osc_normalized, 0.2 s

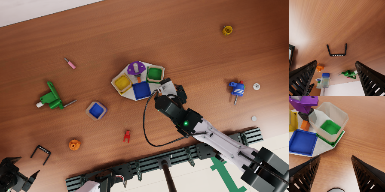R 296 -90 55, 62 0 -78, 18 -97 15, 76. L 142 546 77, 19 -20 -96, 77 64 2, 93. Camera 263 22 888, 4 -1 -100, -26 -97 0

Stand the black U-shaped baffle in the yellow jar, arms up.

[0.000, 0.000, 0.000, -0.003, -0.005, 0.000, -0.62, 0.001, -0.039, -0.091, -0.033, 0.017, 0.006, -1.00]
